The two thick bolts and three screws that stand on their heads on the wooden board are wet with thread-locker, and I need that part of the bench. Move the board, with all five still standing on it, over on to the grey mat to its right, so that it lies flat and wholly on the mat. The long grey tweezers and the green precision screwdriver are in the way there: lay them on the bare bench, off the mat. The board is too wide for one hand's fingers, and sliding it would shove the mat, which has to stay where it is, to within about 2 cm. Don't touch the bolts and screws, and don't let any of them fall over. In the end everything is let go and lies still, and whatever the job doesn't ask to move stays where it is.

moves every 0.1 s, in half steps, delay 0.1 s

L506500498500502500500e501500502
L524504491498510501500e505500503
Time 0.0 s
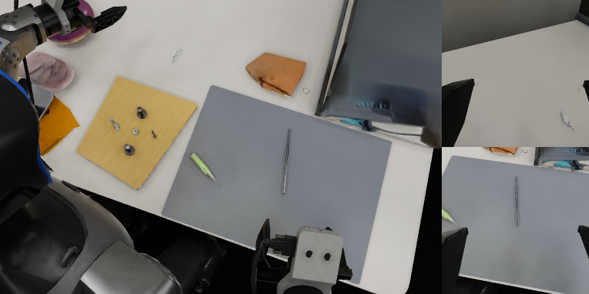C573 R527639268511560579599501485082e496637215 L452644369570530565568497427082e406650306

L549508478497520503500e512498508
L576512464497532505500e521498514
L598516446496544508500e528496516
L612520429497552513500e534494519
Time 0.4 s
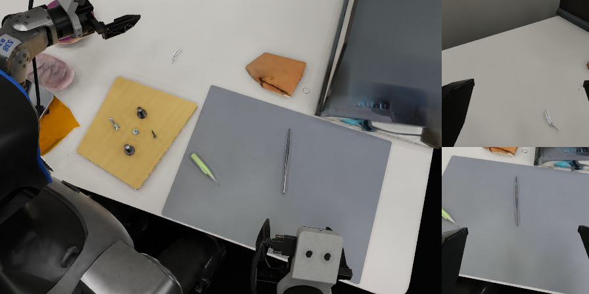C573 R527639268511560579599501485082e496637215 L461645364578532554558497419082e408650307

L620526410497560515500e538492521
L622530393498566520500e542488523
L615534378499570524500e545486523
L603538367503574529500e547482523
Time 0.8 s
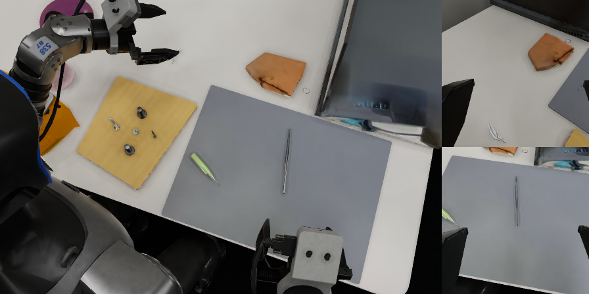C573 R527639268511560579599501485082e496637215 L481648349589539523525500403082e415648311

L584546359505574535500e548480521
L564554360509574539500e549478519
L541558366513572541500e547478516
L520562378515568544500e545476515
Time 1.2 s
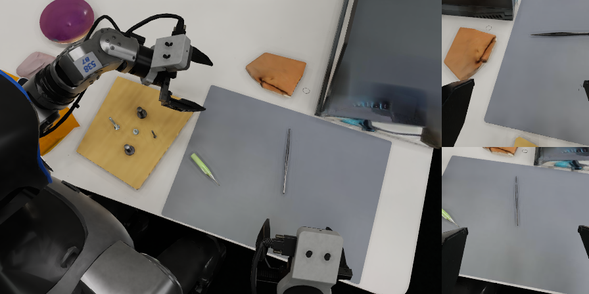C573 R527639268511560579599501485082e496637215 L495655325581556486480504402082e423644315

L502562395518562545500e543476512
L489562414521556545500e540474511
L477560431521548542500e535476508
L470554450523542538500e531478506
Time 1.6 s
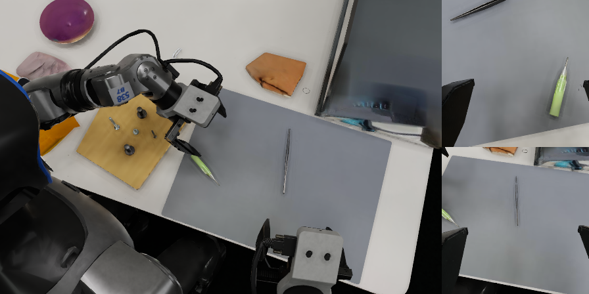C573 R527639268511560579599501485082e496637215 L495665307555577467444504417082e430640317

L469546466522534534500e527482504
L474534480520528528500e523482502
L480524491515520521500e520486502
L489514499510510512500e511490501
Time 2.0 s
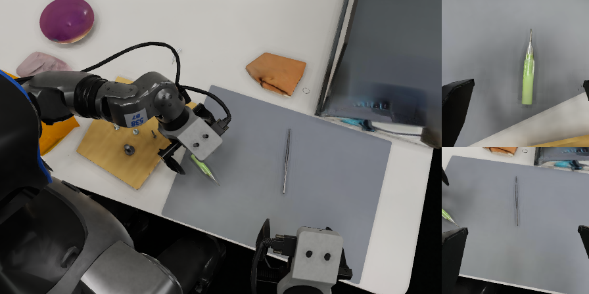C573 R527639268511560579599501485082e496637215 L490673300531590468427500432082e434637318

L498504501507504505500e508494501
L504496502
L507492505
L507492505
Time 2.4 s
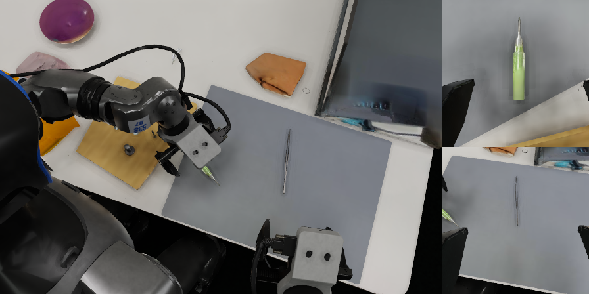C573 R527639268511560579599501485082e496637215 L488675300525592469424499435082e435636318

L508492504
L508492504
L508492504
L508492504
L508492504
L507492505
L505494503
L503496503
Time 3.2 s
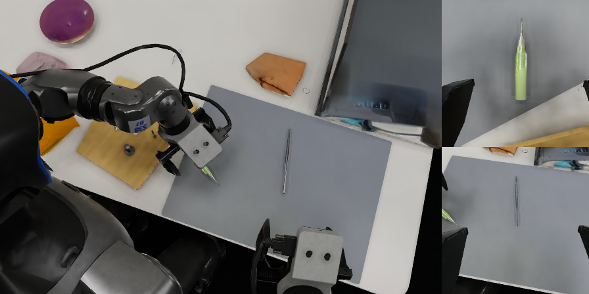C573 R527639268511560579599501485082e496637215 L488675300526592470425500434082e436636318

L503498503
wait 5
L502504499500500500491
L502510499500500500491
L503522497500500500479
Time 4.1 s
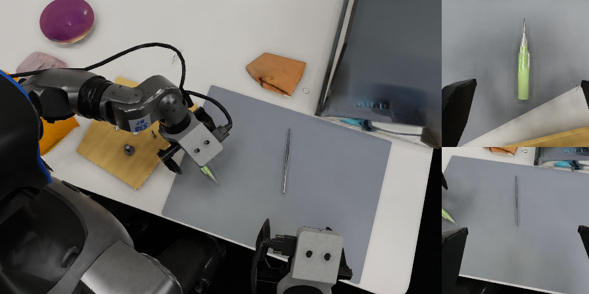C573 R527639268511560579599501485082e496637215 L489674301526592470425500434076e436636318

L503532497498500501483
L503536497498500501474
L502536499500498500482
L500538497500500500483
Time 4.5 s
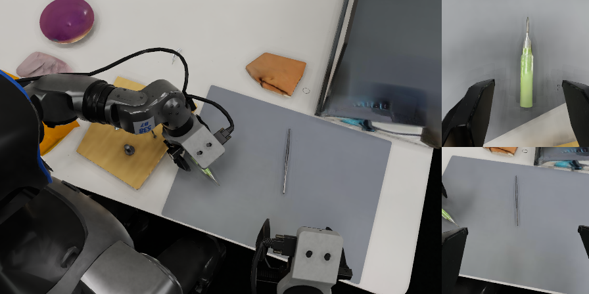C573 R527639268511560579599501485082e496637215 L490679300526592470425500434046e436638317

L500538497500500500492
L500532497
L500526497
L499516496
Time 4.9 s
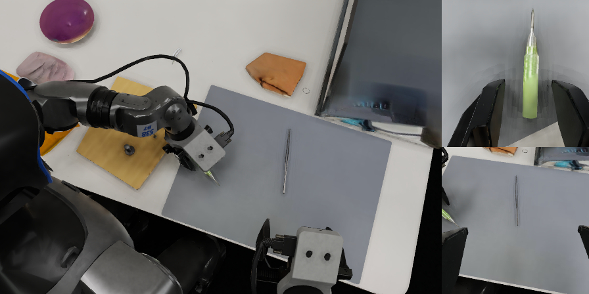C573 R527639268511560579599501485082e496637215 L490684301527592470426500433035e435640315

L498510494
L496506495500502503465
L496506495500502503465
L496504495498502501479
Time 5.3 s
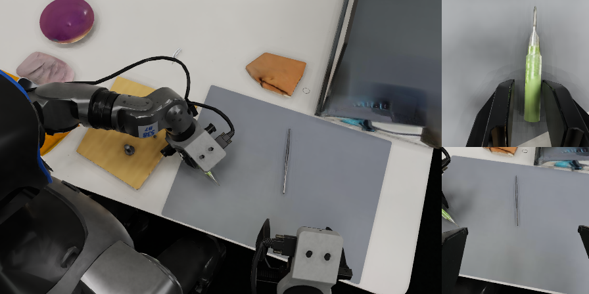C573 R527639268511560579599501485082e496637215 L490685301527592470426500433015e435641315

L495504494498500501491
L495504494498500501491
L495504494498500501491
L496498495
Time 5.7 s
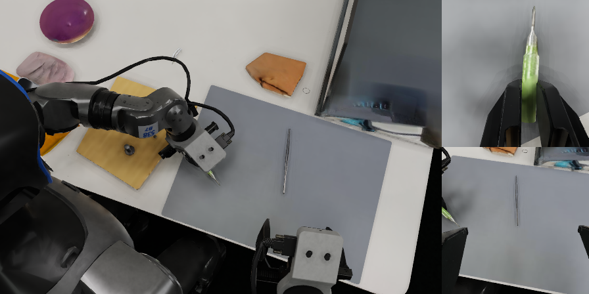C573 R527639268511560579599501485082e496637215 L490685301527592470426500433010e435640315

L496492495
L496482495
L497474497
L497468497
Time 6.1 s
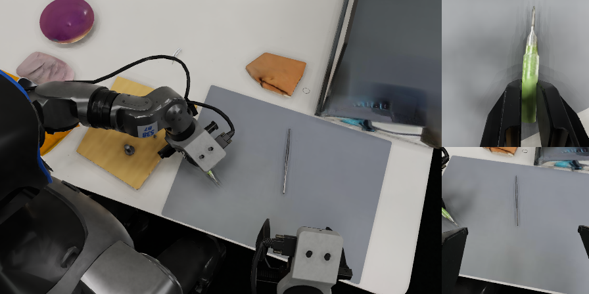C573 R527639268511560579599501485082e496637215 L490683301527592471425500433010e436640315

L497468497
L496468495
L496468495
L498474494
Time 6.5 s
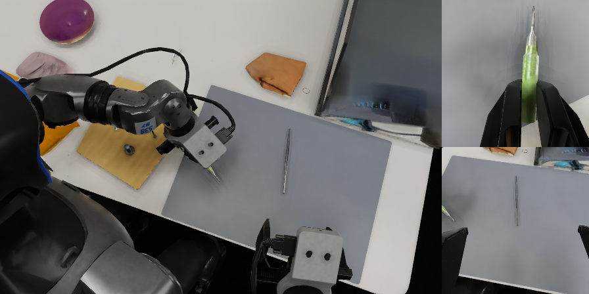C573 R527639268511560579599501485082e496637215 L490678301527592471425501433010e436637317

L498478494
L496490495
L496496495
L497500497
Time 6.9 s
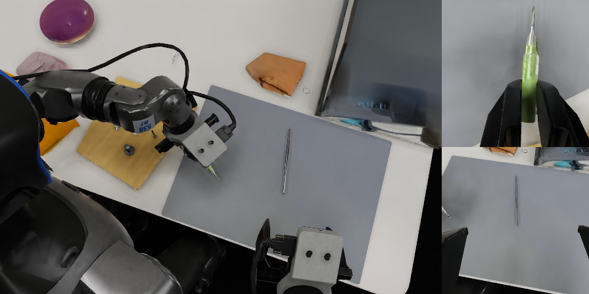C573 R527639268511560579599501485082e496637215 L491674300527592471425501434010e437636318

L497500497
L497500497
L497500497
hold
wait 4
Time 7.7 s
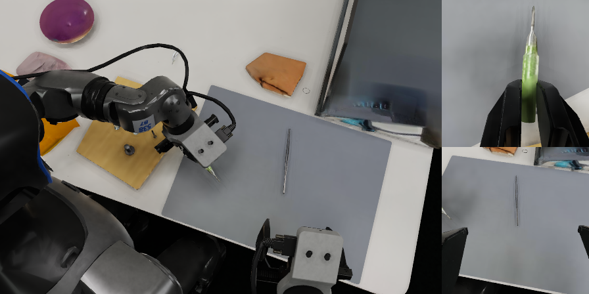C573 R527639268511560579599501485082e496637215 L490674300527592470425500433010e437636318

hold
L502500509500496500491e500498500
L512498531502484499491e501498502
L523498564503466495491e503494503
L531496598505450493491e501492504
L527496622504438492491e504490505
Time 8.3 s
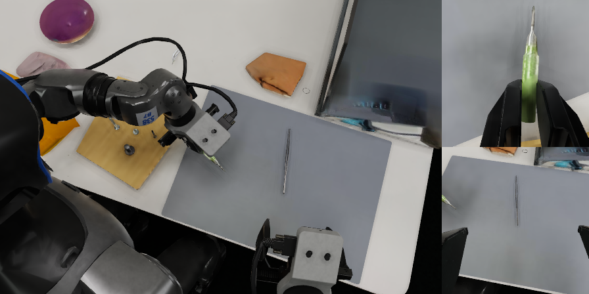C573 R527639268511560579599501485082e496637215 L493674306531591474434501425010e437635318

L515498642503426495491e502490506
L501502646502422496491e504488505
L482508646499420498491e505488506
L467514630496424501491e502488506
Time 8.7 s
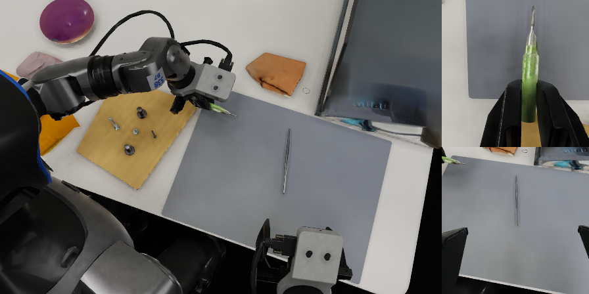C573 R527639268511560579599501485082e496637215 L495674330541591492471504404010e437634319

L456518611494432502491e502488506
L453520588494442505491e502490506
L458520563495456507491e503492503
L469514541497470505491e503492503
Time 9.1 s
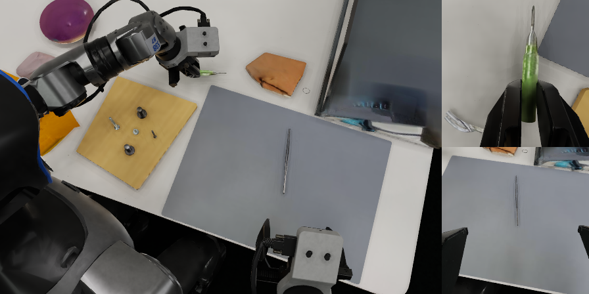C573 R527639268511560579599501485082e496637215 L488677347541591504510500401010e438632320

L487506519500488503491e501496502
L496500508
L499496506
L501496504
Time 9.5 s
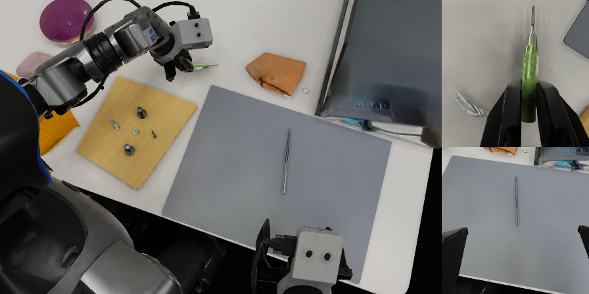C573 R527639268511560579599501485082e496637215 L485679350539592506520498402010e438632320

L501496504
L501496504
L501496504
L501496504
L501496504
L499496506
L501498504
hold
L500504503
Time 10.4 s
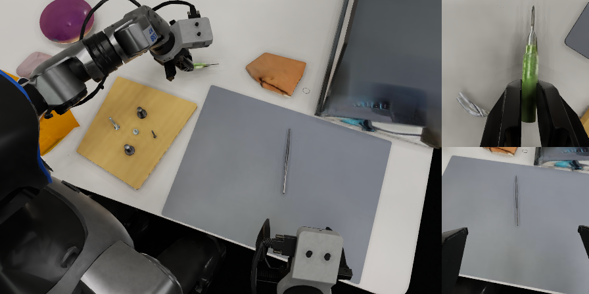C573 R527639268511560579599501485082e496637215 L485679351539592507519499402010e438632320

L500510500
L502520499
L500530497
L499536498
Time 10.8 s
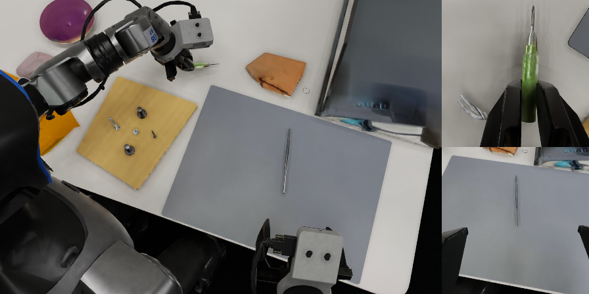C573 R527639268511560579599501485082e496637215 L486680351539592507519500402010e438632320

L497534500
L499526498
L499520498
L499514498500500500514
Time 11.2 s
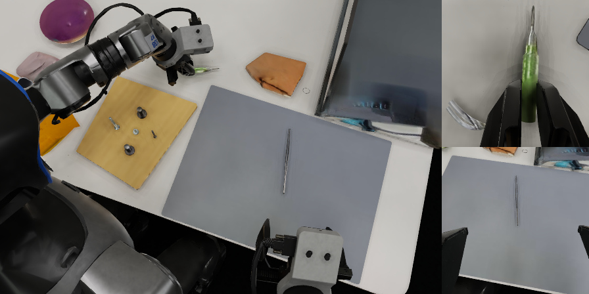C573 R527639268511560579599501485082e496637215 L486685351539592507519499402010e439633319

L499510498500500500506
L500504497500500500517
L497500497500500503510
L497490497500500503510
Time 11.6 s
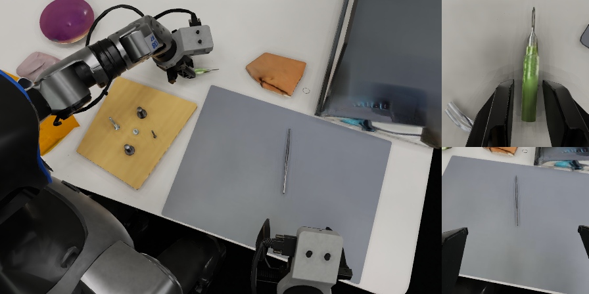C573 R527639268511560579599501485082e496637215 L486685351539592507520500402024e439633318

L497482497
L499474498501502502507
L500470500501502502506
L502468499501502502509
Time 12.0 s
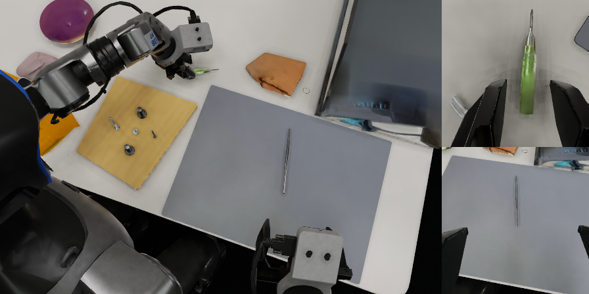C573 R527639268511560579599501485082e496637215 L485682351539592507520499402033e438633319

L500468500501502502507
L499474498501500502507
L497480500
L499488498
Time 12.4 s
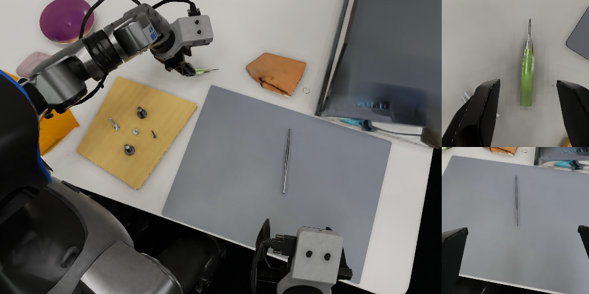C573 R527639268511560579599501485082e496637215 L486677351539592508520500402043e438631320

L498494501
hold
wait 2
R503502503e501502502
R509508508503502503500e505506509
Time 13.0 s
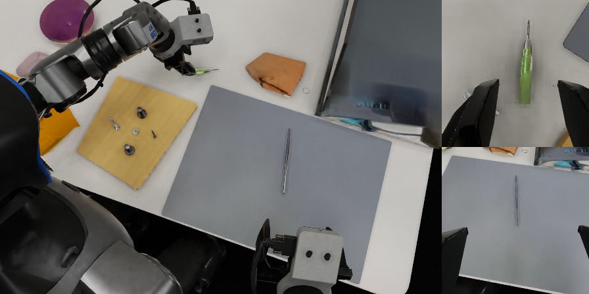C573 R527639268511560579599501486082e496637215 L486676351539592508520500402044e438631320

R520520518503502507500e508514519
R530532530503504510500e512520531
R536548541500504510500e517524540
R532562552496502511500e516526549
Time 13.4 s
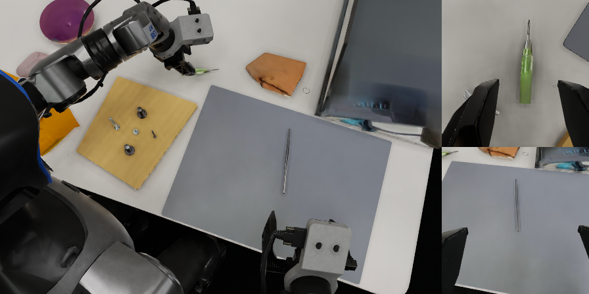C573 R530643272509558581599506485082e498639219 L485676351539592508520500402044e438631321

R528574563492498512500e520526556
R520582572485492510500e522522562
R511588576477488506500e520520566
R500588580473484501500e520516569
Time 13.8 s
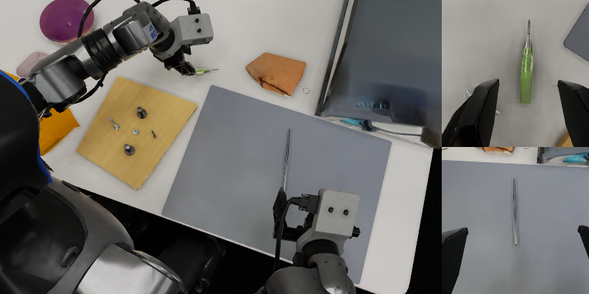C573 R534655283503562578598513486082e501643229 L485676351539592508520500402044e438631321

R492582579469480494500e516512567
R485574574470476488500e513508564
R485562567472474484500e511504558
R486548555476476483500e509500549
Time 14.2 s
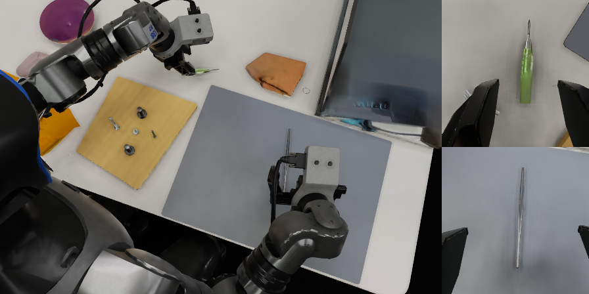C573 R533668296496574567599510496082e504645240 L485676351539592508520500402044e438631321

R488532543482480484500e506498539
R491518530487486487500e504500527
R496504521495492491500e503500516
R499496514501496494500
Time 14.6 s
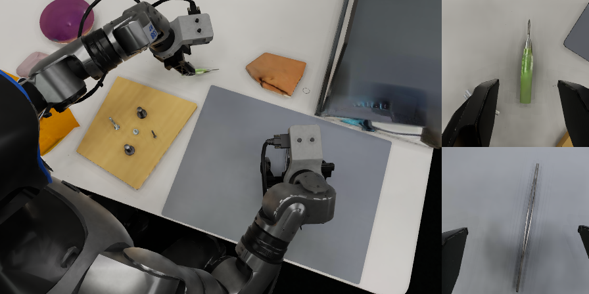C573 R531675301495582557600503505082e505646245 L485676351538592508520500402044e438631321

R500490513
R500490513
R499490511
R500490513
R500488513
R499488511
R499488511
R499488511
R500488513
R500488513
R500490510
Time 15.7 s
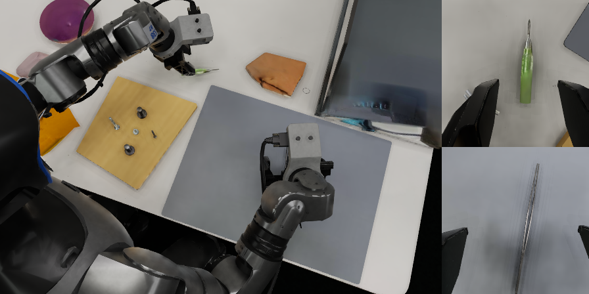C573 R531675302495582557600502505082e505645246 L485676351538592508520500402044e438631321

R499492508
R499492508
R499492508
R499492508
R499492508
R501494507
R501496504
hold
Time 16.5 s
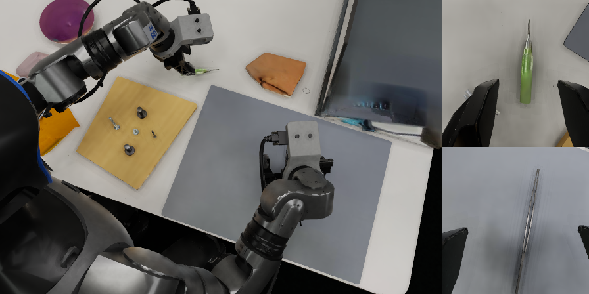C573 R531675303495582558600502506082e505645246 L485676351538592508520500402044e438631321

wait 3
R503504503500500500492
R503510503500500500492
R504522502500500500479
R506530501500500500483
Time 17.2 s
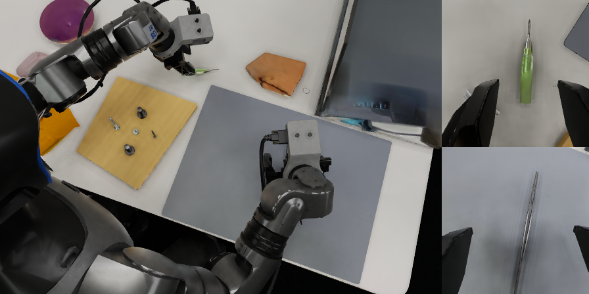C573 R531675303496581558600501506071e505646247 L485676351538592508520500402044e438631321

R506534501498502501474
R506536498498502501482
R505538496500502503482
R505536496501502502491
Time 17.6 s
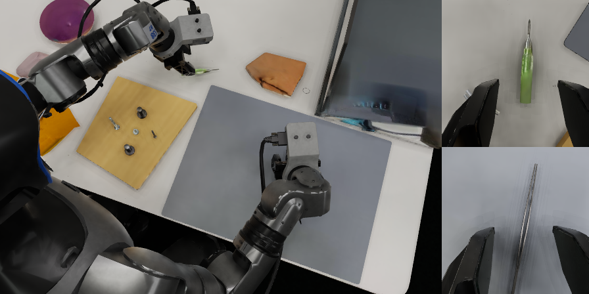C573 R532681304497582557600499506041e503647248 L485676351538592508520500402044e438631321

R502526496500502503495
R500520497
R499516496
R499512498
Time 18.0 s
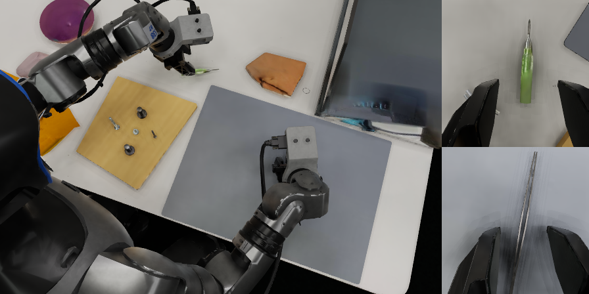C573 R533685304498582557600499506034e502647248 L485676351538592508520500402044e438631321

R497506500
R497504497501500504466
R496502498501500504466
R497502497500500503479
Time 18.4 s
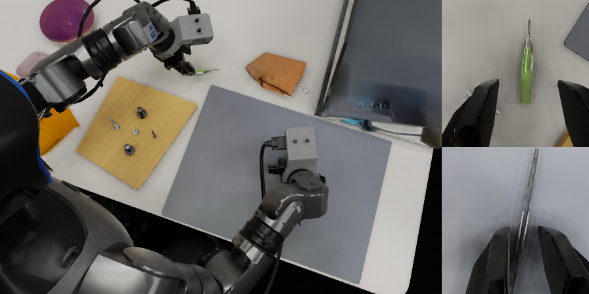C573 R533686304497582557600499506013e502647248 L485676351538592508520500402044e438631321

R499504496500502503495
R500504497
R500504497
R499504496
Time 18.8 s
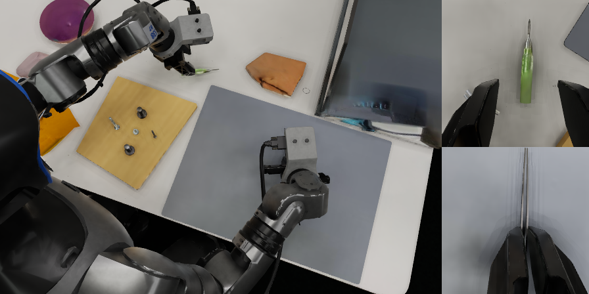C573 R532686304497582557600500506005e502647248 L485676351538592508520500402044e438631321

R499498496
R499492496
R499480496
R500472497
R499468498
R497466500
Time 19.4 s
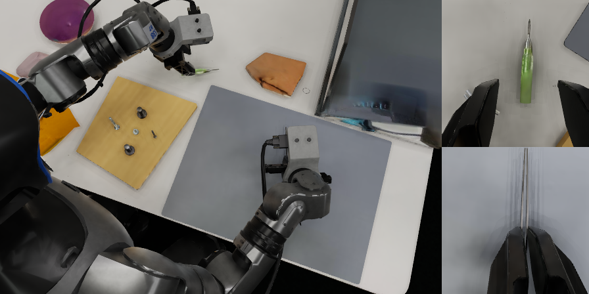C573 R532682304496582558600501505005e503647247 L485676351538592508520500402044e438631321

R497466500
R499466498
R499472498
R499478498
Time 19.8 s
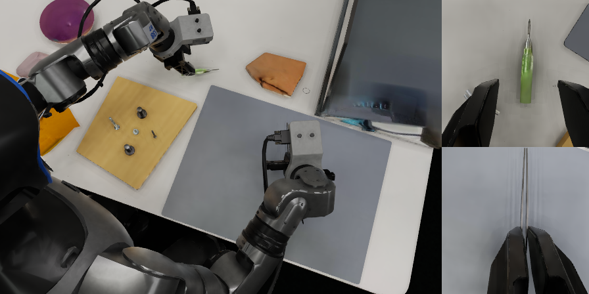C573 R532677304496581558600501506005e505646247 L485676351538592508520500402044e438631321

R500488500
R502494499
hold
hold
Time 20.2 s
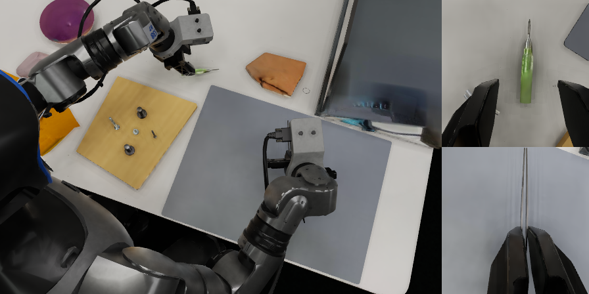C573 R532674304496581558600501506004e506645247 L485676351538592508520500402044e438631321

hold
R515502490497504497496e503498495
R553510467496516488496e506494485
R607518431492530481496e513488471
R650516393492544471496e518482459
R672504366492552465496e521474452
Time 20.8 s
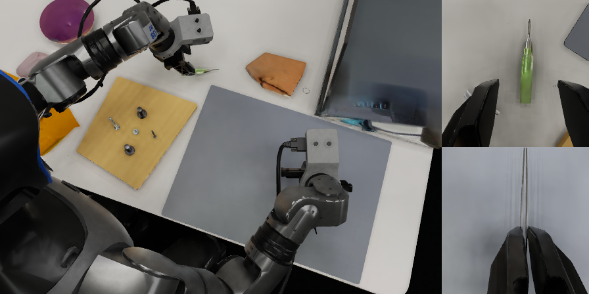C573 R544676296510584554600492495004e507643244 L485676351538592508520500402044e438631321

R669490350494554461496e519472451
R652476351498552463496e519470456
R619470370501542466496e512474464
R578472408502530477496e508482475
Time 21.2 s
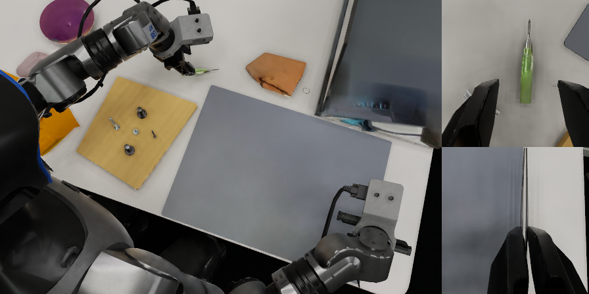C573 R572675272543580541589469467004e511639237 L485676351538592508520500402044e438631321

R541484452503516487496e504490486
R516492479502506496496
R506496488
R504496489
